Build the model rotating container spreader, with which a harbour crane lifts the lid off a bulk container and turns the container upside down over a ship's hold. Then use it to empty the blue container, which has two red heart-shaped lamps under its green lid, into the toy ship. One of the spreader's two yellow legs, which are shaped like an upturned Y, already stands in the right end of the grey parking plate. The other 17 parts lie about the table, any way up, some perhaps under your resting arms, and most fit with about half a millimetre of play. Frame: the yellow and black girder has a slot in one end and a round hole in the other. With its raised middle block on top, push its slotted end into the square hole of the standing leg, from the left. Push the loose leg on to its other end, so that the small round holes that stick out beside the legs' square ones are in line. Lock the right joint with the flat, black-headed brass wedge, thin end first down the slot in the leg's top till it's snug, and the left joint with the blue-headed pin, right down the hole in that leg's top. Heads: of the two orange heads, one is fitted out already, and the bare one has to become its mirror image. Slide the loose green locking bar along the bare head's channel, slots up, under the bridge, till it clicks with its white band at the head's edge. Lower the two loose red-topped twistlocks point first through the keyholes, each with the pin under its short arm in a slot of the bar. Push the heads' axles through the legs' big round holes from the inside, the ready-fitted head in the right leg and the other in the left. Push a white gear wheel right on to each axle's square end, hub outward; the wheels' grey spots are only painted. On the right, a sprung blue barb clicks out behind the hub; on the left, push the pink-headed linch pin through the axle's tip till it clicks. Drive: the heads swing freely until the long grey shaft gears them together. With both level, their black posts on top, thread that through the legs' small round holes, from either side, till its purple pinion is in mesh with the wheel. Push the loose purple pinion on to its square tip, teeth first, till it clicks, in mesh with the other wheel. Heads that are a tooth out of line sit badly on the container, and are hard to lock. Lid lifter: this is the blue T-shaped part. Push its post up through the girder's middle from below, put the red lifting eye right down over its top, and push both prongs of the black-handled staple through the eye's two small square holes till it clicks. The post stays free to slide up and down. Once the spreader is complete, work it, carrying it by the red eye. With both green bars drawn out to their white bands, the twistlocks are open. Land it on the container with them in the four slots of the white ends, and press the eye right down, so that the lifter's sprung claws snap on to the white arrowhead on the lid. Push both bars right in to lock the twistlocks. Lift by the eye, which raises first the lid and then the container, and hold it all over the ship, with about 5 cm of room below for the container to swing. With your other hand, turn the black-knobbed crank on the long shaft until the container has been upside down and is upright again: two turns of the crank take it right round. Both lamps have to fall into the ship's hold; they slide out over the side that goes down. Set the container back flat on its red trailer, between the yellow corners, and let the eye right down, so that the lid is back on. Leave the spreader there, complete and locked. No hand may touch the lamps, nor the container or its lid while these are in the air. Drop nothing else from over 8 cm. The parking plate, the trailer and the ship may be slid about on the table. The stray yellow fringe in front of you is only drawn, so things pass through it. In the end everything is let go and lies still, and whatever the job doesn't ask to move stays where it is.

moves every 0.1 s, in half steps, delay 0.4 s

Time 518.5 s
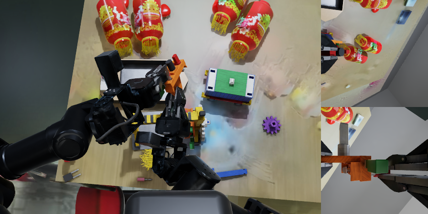C577 R506715316512495599581443487010e567718213 L498692321551549570579441484009e395689248

R496490501 L513518483496504501492
R494490501 L513518483496506499492
R494488501 L513516483494506499492
R494488501 L513516483494504501492
R494488501 L511516484494504501492
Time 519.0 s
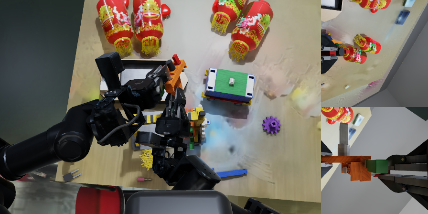C577 R506715316512495599581443487010e567718213 L498692321551549571579441484009e395690247

R494488501 L513516483496506501492
R494488501 L511512486496506501492
R494490501 L510510488
R498494500 L505506493
R498494500 L505506493
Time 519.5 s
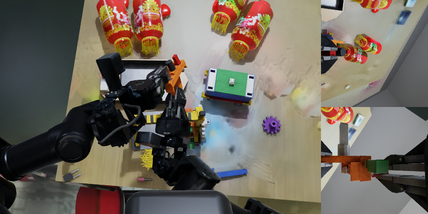C577 R506715316512495599581443487010e567718213 L498693321551549571579441484009e396690247

R498494500 L505506493
R498494500 L505506493
R498494500 L505506493
R498494500 L505506493
R498494500 L505506493
R498494500 L505506493
R498496502 L505506493
R498496502 L505508493
R498496500 L502502498498500500492
R498496500 L500496500
R498496500 L500496500500500500516
L502498500500500500516
L502502498500500502513
R504504501
R504504501
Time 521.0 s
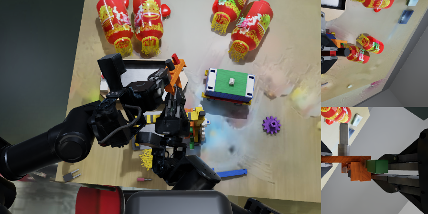C577 R506714316511494599582444487010e567718213 L499693320552550569579441484009e396690247

R504504501
R504504501
L497490493
L493482487
Re509498515 L489474486
Re510498518 L488474488
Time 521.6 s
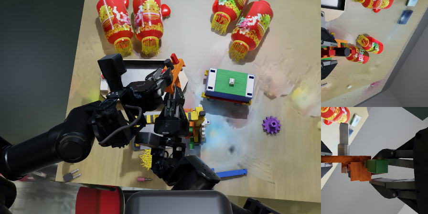C577 R505713316511494599582444488010e566718213 L499693320551550570579441484023e396690248

R496496501 L484472491
R496496499 L486476492
L486474492504500499500
L486474492504502501500
L486472492504504501500
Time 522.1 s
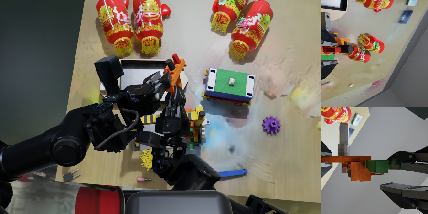C577 R506714316512494599582444487010e568718215 L497689316552551569579442483023e394688247

Re509498517 L487474496511510506532
Re510496518 L488474500518516509532
R497490507503492495491 L489480504521522512522
R496488511503486493491 L491482508523524514506
R499484515506480491491 L490484512525524513500e483474497
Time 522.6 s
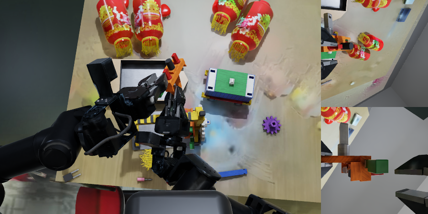C577 R506714316512494599582444487010e568717216 L495684313554549568579443479028e390685246

R497480517508476488491 L492486512525524513500
R498478519508476486491 L490488512525524513500
R498476519508476488491 L490488510525526513500
R499478516506480491491 L490488510525524513500
R501482514506482491491 L492488510525524513500
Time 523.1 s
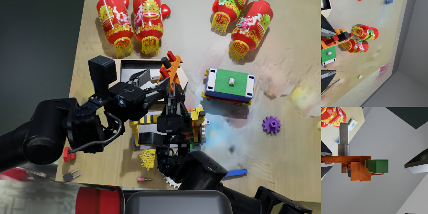C577 R505712318502492600581441493010e574716220 L495680312563544564577456454055e385678246

R497488507503490495491 L494490509523524514500
R501496504 L492490510523524514500
L492490510525526513500
L491492508525524513500
L493494507523524514500
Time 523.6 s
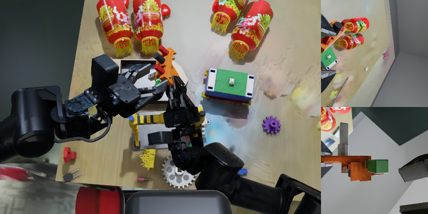C577 R504707322481488597575434506010e587710227 L494679313574538555565480427055e382672245

L495496505523526514500
L493496507523526514500
L493496505523526514500
L495496507525524513500
L495498507525524513500e502502502
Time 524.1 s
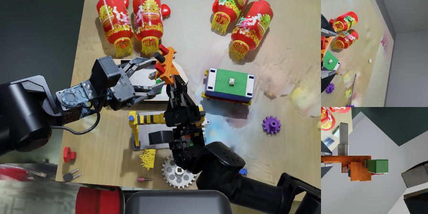C577 R504707322481488597574433506010e587710228 L493677314581537545548502412055e380668245

L495500505523526514500
L497498505521526512500
L497500505523526512500
L497500505523526512500
L497502505523526514500
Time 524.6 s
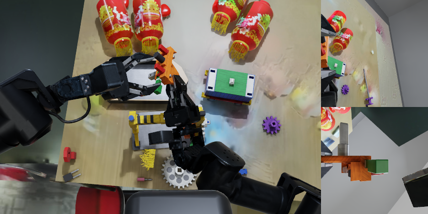C577 R504707322481488597574433506010e587710228 L492677315586540532521530407055e380667246

L497500505523526514500
L497500505523528514500
L495502507523528512500
L495502507523526512500
L495504507523526514500
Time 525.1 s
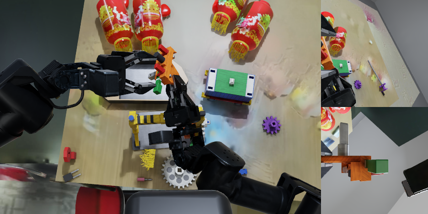C577 R504707322481488597574433506010e587710228 L492678315587545521496548412055e381667248

L497504507525526513500
L497504507525526512500
L497506505523526512500
L495506507523526514500
L495504507523524512500
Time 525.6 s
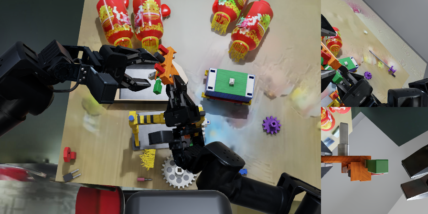C577 R504707322481488597574433506010e587710228 L491679315585553508469562428055e384667252

L497502507520522510500
L497504507514516509500e520508519
L497504507512514508500e517508515
L499502504513514506500
L497502505513514506500
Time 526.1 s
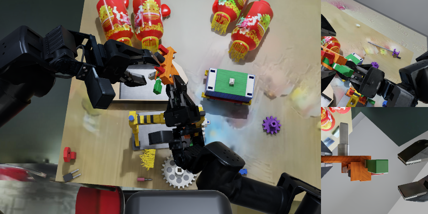C577 R504707322481488597574433506010e587710228 L490681316579562500445570455055e389667258

L496502503511514506500
L497504505511512506500
L497504505512512508500
L497504505512512508500
L499502504511510506500
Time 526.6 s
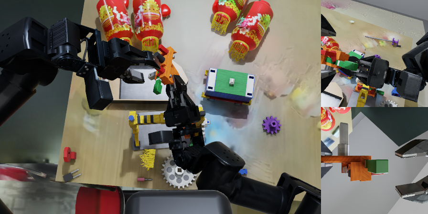C577 R504707322481488597574433506010e587710228 L490682317574567497435570471055e393668262

L497504505511510504500
L496504503509512506500
L496504503509512506500
L499500504507506503500
L499500504
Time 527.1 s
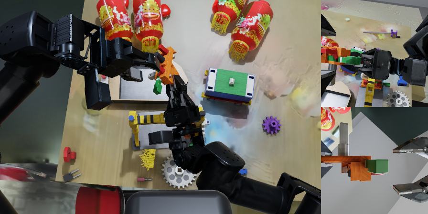C577 R504707322481488597574433506010e587710228 L489684317570571496429569484055e395668265

hold
hold
L513516502
L523530502500502502500
L522532500
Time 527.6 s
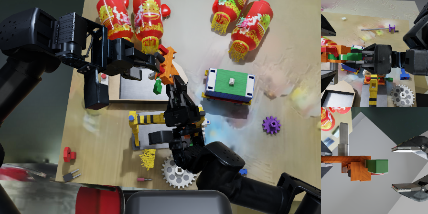C577 R504707322481488597574433506010e587710228 L489685317568574495426567493055e397667267

L518524499
L516520499
L512514498
L510512498
L510512500
L510512498
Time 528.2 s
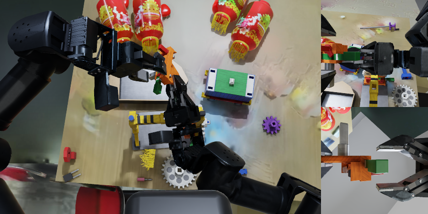C577 R504707322481488597574433506010e587710228 L493690318567574495426567494055e400669268

L508510498
L504506501
L506506501
L506508501
L506508499
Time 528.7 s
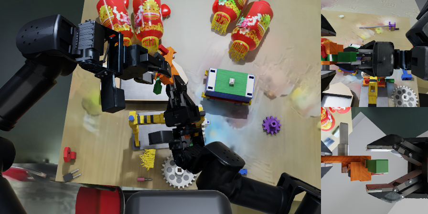C577 R504707322481488597574433506010e587710228 L496693317567574495426567494055e402671268

L502506500500500500460
L500502500500500500460
L500502500500500500460
L500500500500500500465
L500500500500500500465
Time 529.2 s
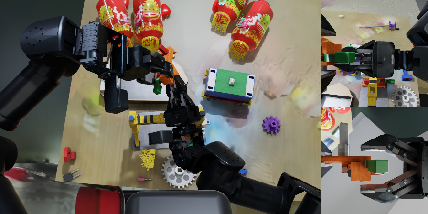C577 R504707322481488597574433506010e587710228 L497695317567574495426567494055e402672268

L500500500500500500465
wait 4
R500500500500500500516
R500500500500500500516
R502500500500500500513
hold
hold
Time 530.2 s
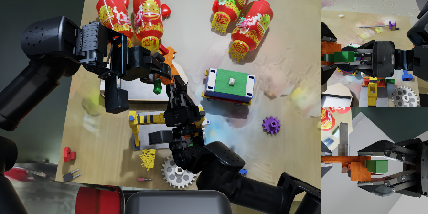C577 R504707322481488597574433506010e587710228 L498695317567574495426567494036e402672268

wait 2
R504504489
R504504479
R502506479
R502508481
R504506481
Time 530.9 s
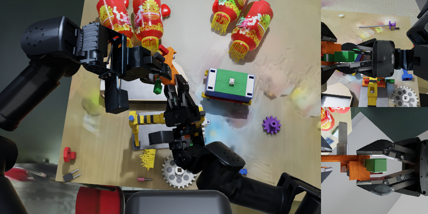C577 R504707322481487597575434506024e588710228 L498695317567574495426566494036e402672268

R504506479
R502506479
R502508481
R503508485
R502506487
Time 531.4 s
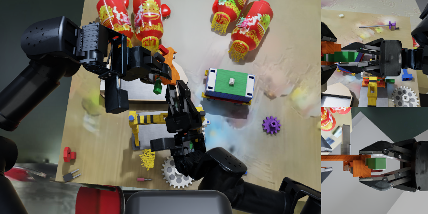C577 R505707317481487597575434506024e589710225 L498695317567574495426566494036e402672268

R502504487
R502504487
R502504489
R500504490
R500504490
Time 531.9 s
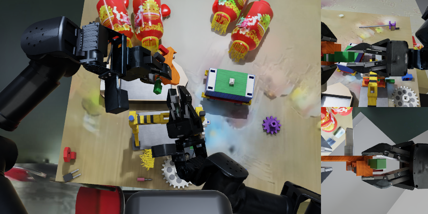C577 R506708314481487597575434506024e591709223 L498695317567574495426566494036e402672268

R500504490
R502504491
R502504491
R500504492
R500504492
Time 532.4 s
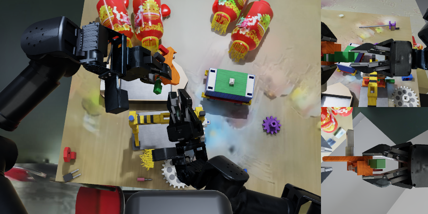C577 R506708312481487597575434506024e591709222 L498695317567574495426566494036e402672268

R500504492
R500504492
R500504492
R502504491
R502504491
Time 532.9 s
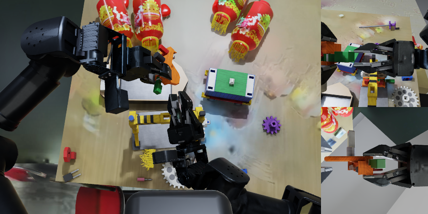C577 R506708310481487597575434506024e592709221 L498695317567574495426566494036e402672268

R501504494
R499504496
hold
hold
hold
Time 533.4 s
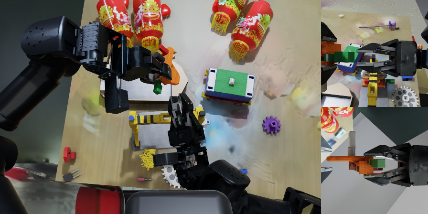C577 R507708309481487597575434506024e592709220 L498695317567574495426566494036e402672268

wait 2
R507490503496500499500
R512480508493500497500
R514470509494500499500
R510478508
R516490509494500501500
R523504514487500498500
R529502515487500498500
R529502515487500498500
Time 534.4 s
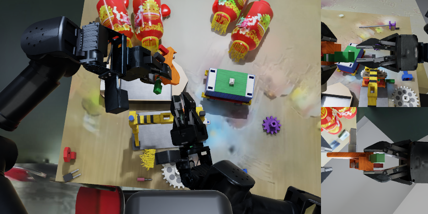C577 R508706309481492598574433509024e594708220 L498695317567574495426566494036e402672268

R529504515487500498500
R520500508492500500500
R520502506492500500500
R524508508490498500500
R531506510488498500500
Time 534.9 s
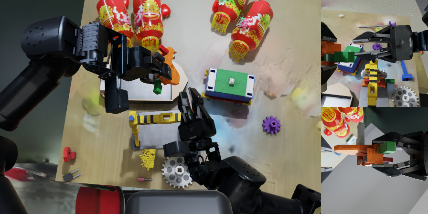C577 R514707312480503598573433517024e597706220 L498695317567574495426566494036e402672268

R530506508487498498500
R530506508487500498500
R524504508492500500500
R524504506492500500500
R525508501490498500500
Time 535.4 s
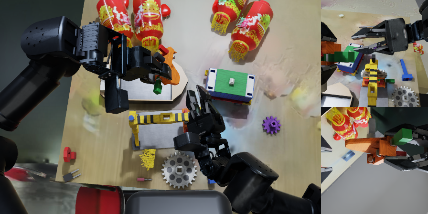C577 R519709314479513597572435525024e601704219 L498695317567574495426566494036e402672268

R529508503490498500500
R529508503490498500500
R527506503490498500500
R523506502492498500500
R519504502494500499500
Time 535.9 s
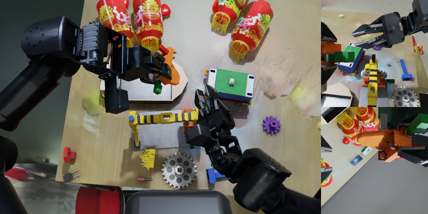C577 R525711315478521595572437531024e604701218 L498695317567574495426566494036e402672268

R516504501494500501500
R516502499494498501500
R516504499494498501500
R514502499494498501500
R512502500
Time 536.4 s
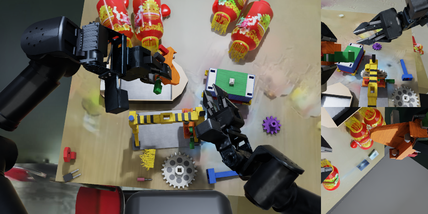C577 R531714315477530592571440537024e609697216 L498695317567574495426566494036e402672268

R510500500496500501500
R508504498
R508500500496498499500
R508502500
R509498502
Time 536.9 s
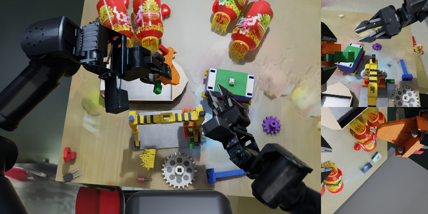C577 R534715315475534591571443541024e611695215 L498695317567574495426566494036e402672268

R506500501498500500500
R506502499
R506500501496500501500
R506502499
R506498501
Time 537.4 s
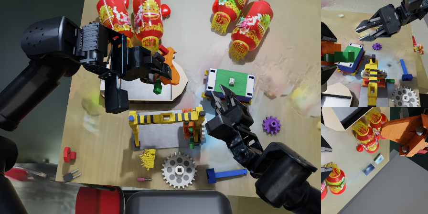C577 R536716315475537589570443543024e612694215 L498695317567574495426566494036e402672268

R506500499498498500500
R506502499
R506500501498500500500
R506502501496500501500
R506500501
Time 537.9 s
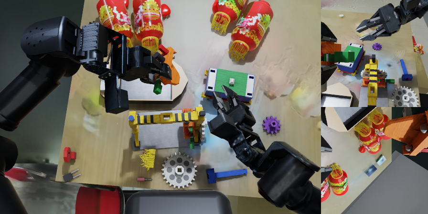C577 R537716315474539588570445545024e613693214 L498695317567574495426566494036e402672268

R504500501
hold
Re505492505
Re505492505
hold
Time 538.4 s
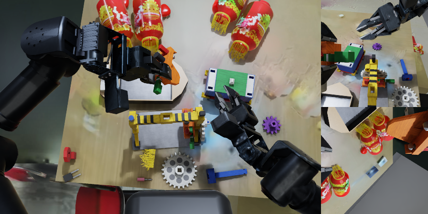C577 R539717315474540588570446546024e614692214 L498695317567574495426566494036e402672268

hold
hold
R502500500498498500500e502498500
R507508497492496502500e504494491
R519518492488496502500e508490480
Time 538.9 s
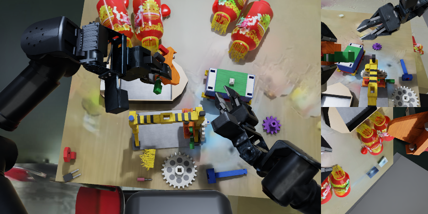C577 R539717314474541587570446546024e615691214 L498695317567574495426566494036e402672268

R530528488482494503500e512486469
R539534480477492507500e515480460
R546534475475490507500e518472456
R553534467473488505500e519466453
R558528460472486503500e521460453
R558520454473484505500e521456453
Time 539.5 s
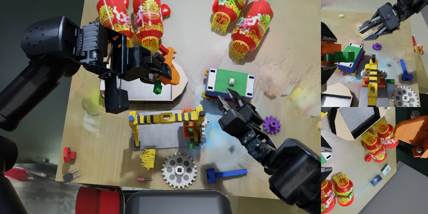C577 R542721313468549581569453555024e617688210 L498695317567574495426566494036e402672268

R555514449473482505500e520450457
R554506445472480503500e519448462
R550496443474478503500e518448468
R546488444476478503500e515450473
R540486445478478500500e514452479
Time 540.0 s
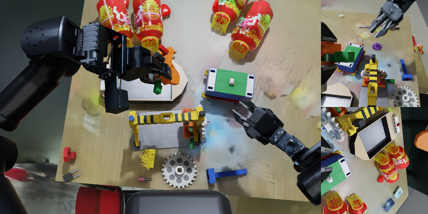C577 R553726303453563561561474574024e622680200 L498695317567574495426566494036e402672268

R534484453482480499500e511456486
R525484461486484501500e510464488
R519488470490488500500e506474491
R513494481492494500500e503484495
R507498493e502492498
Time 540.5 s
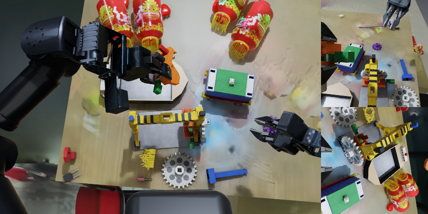C577 R563723289440572535545493589024e626668193 L498695317567574495426566494036e402672268

hold
hold
hold
hold
R508492500 L504504489500502498490
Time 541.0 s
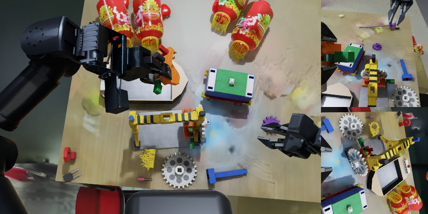C577 R566721284438574526538499592024e627663192 L498695317567574495426566494036e402672268

R517484503502500502500 L510510480497502496490
R522480506 L511512473497502494490
R522482506502504502500 L510512476
R512488512505504503500 L508512476499502496490
R503494516507504505500 L507512474
R497496517507504505500 L507512472497502496490
R495496517507504505500 L507512472
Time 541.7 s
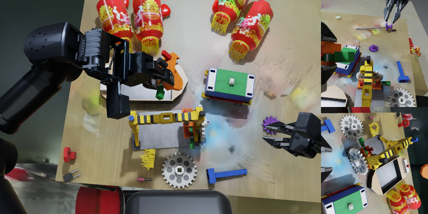C577 R569718285437573526538499593024e626664190 L499696314568573493427568494036e402674267

R496496519507504505500 L507512474497502496490
R496496519507504505500 L507512474498502498490
R496496519507504505500 L507512472498502498490
R495496517505504505500 L507512474497502496490
R493500518505502505500 L505514475496502499490
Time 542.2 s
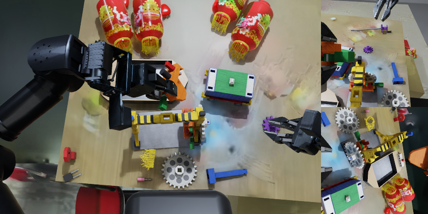C577 R569716288436570532541496591024e626665190 L501699307570570491429570494036e400676264

R487502519505500505500 L503516475496502501490
R485504519505498505500 L505516473498504498490
R486504521507498505500 L504516471
R488504521507498505500 L504516471496502499490
R485504519505498505500 L504516471
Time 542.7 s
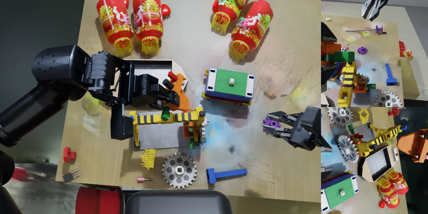C577 R568716292434566537544494590024e626666191 L503702302571569489430571494036e399678262

R485504519505498503500 L504514471496502499490
R487504517505498503500 L503514473
R485506517505496503500 L501514475498504500490
R483508518505494503500 L501516473496504503490
R483508518506492501500 L501516471
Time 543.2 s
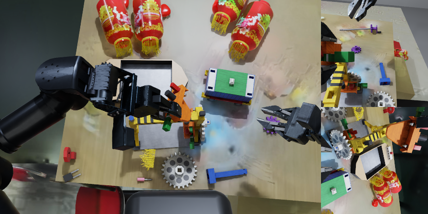C577 R565717297431561539543491590024e627666195 L504705295572568486431572493036e397680259

R483508518506494501500 L501518471496502503490
R483508518504494501500 L501516471
R481508518504492501500 L501516471496502501490
R481508520504492501500 L501516471496504501490
R485506517504494501500 L501516475
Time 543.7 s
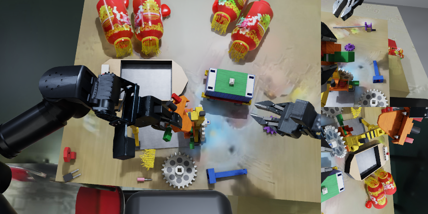C577 R561719301428557538539488591024e628665202 L505708288571568482430571494036e396682257

R487504515504494501500 L499516474498502502490
R485506515506492499500 L497518472497502505490
R483506516506490499500 L497518472497502505490
R481502518506490501500 L497518472497502505490
R481502518506492501500 L497520472497504505490
